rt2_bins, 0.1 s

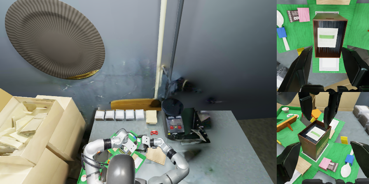R 278 -56 149, 13 93 -35, 99 -12 6, 81. L 270 25 142, 0 1 -100, -76 65 0, 46. Camera -50 -46 1071, 66 -4 -75, -4 -100 1

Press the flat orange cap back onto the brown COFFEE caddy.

0 128 128 128 127 128 128 1 128 128 128 128 128 128 113
